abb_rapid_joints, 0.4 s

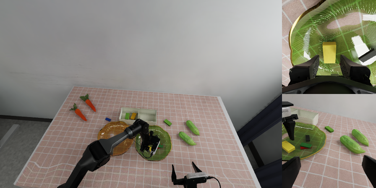R joints 5 0 2 3 19 -13, 178 -274 133, 95 10 -30, 16 -97 17, 100. L joints -43 133 -114 -20 69 77, 300 -100 41, -15 -27 -95, 90 -43 -2, 44. Camera -41 -44 903, 68 3 -73, 7 -100 3
T_ROB_R: MoveAbsJ [5.0,-0.5,1.8,2.7,18.6,-13.2], vmax, fine, tool0;
T_ROB_R: g_MoveTo 99.8;
T_ROB_L: MoveAbsJ [-43.5,133.4,-113.8,-19.9,69.5,77.5], vmax, fine, tool0;
T_ROB_L: g_MoveTo 43.9;

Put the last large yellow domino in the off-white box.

T_ROB_L: MoveAbsJ [-43.5,134.2,-111.1,-20.3,65.6,78.5], vmax, fine, tool0;
T_ROB_L: g_MoveTo 45.2;
